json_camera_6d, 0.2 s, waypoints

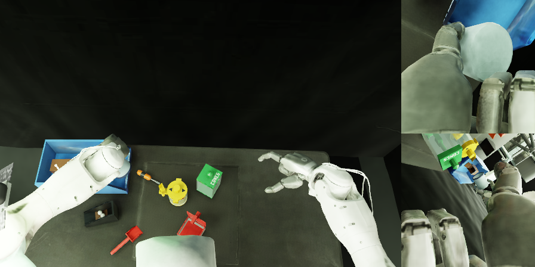R 225 140 1125, -65 42 64, 10 88 -47, 93, tips -68 -41 197, -70 -151 196, -28 -80 96, -7 -84 89, 10 -90 78. L -316 99 1192, -49 37 79, 22 -82 52, 67, tips -52 56 198, -52 138 198, -26 77 97, -6 78 93, 13 85 83. Camera 1311, 1 -47 -88
{"right": {"position": [0.225, 0.140, 1.125], "rotation": [0.753, 0.243, 0.611, 0.099, 0.877, -0.471], "gripper": 0.093, "thumb": [-0.068, -0.041, 0.197], "index": [-0.070, -0.151, 0.196], "middle": [-0.028, -0.080, 0.096], "ring": [-0.007, -0.084, 0.089], "little": [0.010, -0.090, 0.078]}, "left": {"position": [-0.316, 0.099, 1.192], "rotation": [-0.844, -0.428, -0.323, 0.219, -0.824, 0.522], "gripper": 0.067, "thumb": [-0.052, 0.056, 0.198], "index": [-0.052, 0.138, 0.198], "middle": [-0.026, 0.077, 0.097], "ring": [-0.006, 0.078, 0.093], "little": [0.013, 0.085, 0.083]}}

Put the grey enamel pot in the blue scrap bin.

{"right": {"position": [0.225, 0.140, 1.125], "rotation": [0.754, 0.243, 0.611, 0.099, 0.877, -0.471], "gripper": 0.095, "thumb": [-0.068, -0.041, 0.197], "index": [-0.070, -0.151, 0.196], "middle": [-0.028, -0.080, 0.096], "ring": [-0.007, -0.084, 0.089], "little": [0.010, -0.090, 0.078]}, "left": {"position": [-0.343, 0.082, 1.206], "rotation": [-0.700, -0.497, -0.513, 0.241, -0.841, 0.485], "gripper": 0.055, "thumb": [-0.052, 0.055, 0.198], "index": [-0.052, 0.138, 0.198], "middle": [-0.026, 0.077, 0.097], "ring": [-0.006, 0.078, 0.093], "little": [0.013, 0.085, 0.083]}}
